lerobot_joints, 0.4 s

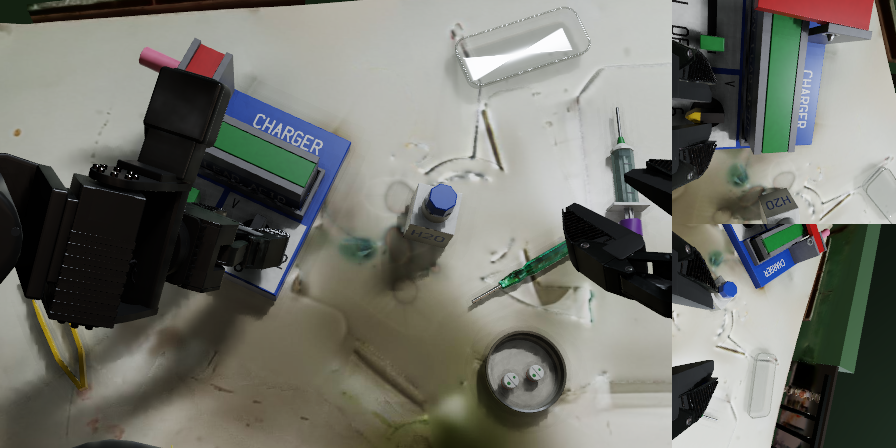R joints -5 -107 44 -139 -80 -3 -16, 379 -262 188, 66 38 -65, 50 -87 0, 48. L joints -16 15 -21 -108 78 82 47, 392 16 46, 32 -38 -87, -40 -88 24, 20. Camera 139 7 857, 31 -8 -95, -2 -100 8
{"right_j1.pos": -4.7, "right_j2.pos": -107.0, "right_j3.pos": 43.6, "right_j4.pos": -138.6, "right_j5.pos": -79.6, "right_j6.pos": -3.1, "right_j7.pos": -15.6, "right_grip.pos": 58, "left_j1.pos": -15.7, "left_j2.pos": 14.7, "left_j3.pos": -20.6, "left_j4.pos": -108.0, "left_j5.pos": 77.8, "left_j6.pos": 81.6, "left_j7.pos": 46.8, "left_grip.pos": 24}

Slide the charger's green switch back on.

{"right_j1.pos": -4.7, "right_j2.pos": -107.0, "right_j3.pos": 43.6, "right_j4.pos": -138.6, "right_j5.pos": -79.6, "right_j6.pos": -3.1, "right_j7.pos": -15.6, "right_grip.pos": 58, "left_j1.pos": -16.2, "left_j2.pos": 13.8, "left_j3.pos": -19.7, "left_j4.pos": -108.2, "left_j5.pos": 80.4, "left_j6.pos": 83.1, "left_j7.pos": 49.8, "left_grip.pos": 24}
